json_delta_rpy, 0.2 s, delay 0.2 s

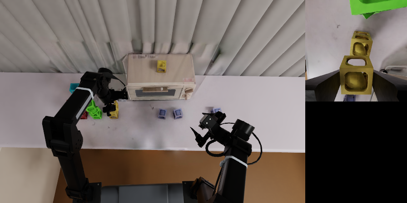R 284 -257 223, 65 55 -52, -71 68 -18, 83. L 398 152 147, -5 -11 -99, 99 14 -6, 44. Camera 56 -47 960, 41 -1 -91, -1 -100 0

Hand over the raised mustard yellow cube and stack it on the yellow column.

{"right": {"position": {"x": -1.1, "y": -2.4, "z": 0.9}, "rotation": {"roll": 0.1, "pitch": 0.5, "yaw": -1.0}, "grip": 1.00}, "left": {"position": {"x": 1.3, "y": 4.0, "z": -7.0}, "rotation": {"roll": 1.8, "pitch": -1.2, "yaw": -1.9}, "grip": 0.29}}
